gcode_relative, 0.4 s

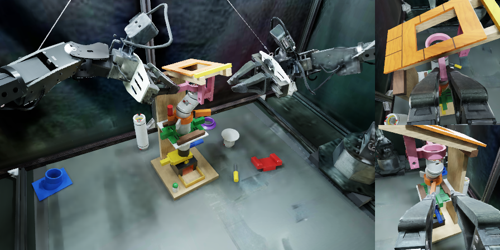R 214 -145 280, 17 97 -14, 98 -18 0, 20. L 220 13 312, 0 -88 -48, -100 -1 0, 8. Camera -225 189 633, 67 -32 -67, -42 -91 1

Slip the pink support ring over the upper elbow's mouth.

T1 G91 G1 X0.0 Y0.0 Z0.0 A0.0 B0.0 C0.0 S20.5
T2 G91 G1 X-1.3 Y0.0 Z-2.7 A0.0 B0.3 C0.4 S0.0
